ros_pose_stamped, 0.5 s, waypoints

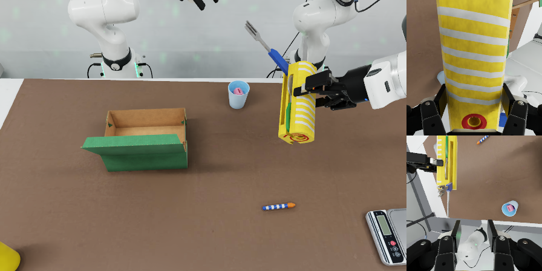R 377 -30 489, 10 60 -79, -25 -76 -60, 39. L 527 208 325, -32 -68 -66, 9 -71 69, 69. Camera 1064 -33 896, -59 -1 -81, -1 100 0
right_pose: {position: {x: 0.3770, y: -0.0296, z: 0.4895}, orientation: {x: -0.937, y: 0.134, z: -0.009, w: 0.321}}
right_gripper: {position: 0.0393}
left_pose: {position: {x: 0.5270, y: 0.2081, z: 0.3252}, orientation: {x: 0.911, y: -0.021, z: -0.167, w: 0.378}}
left_gripper: {position: 0.0688}

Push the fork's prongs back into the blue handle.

right_pose: {position: {x: 0.4279, y: 0.0092, z: 0.5173}, orientation: {x: -0.917, y: 0.159, z: 0.021, w: 0.366}}
right_gripper: {position: 0.0390}
left_pose: {position: {x: 0.5270, y: 0.2081, z: 0.3253}, orientation: {x: 0.911, y: -0.020, z: -0.167, w: 0.377}}
left_gripper: {position: 0.0287}
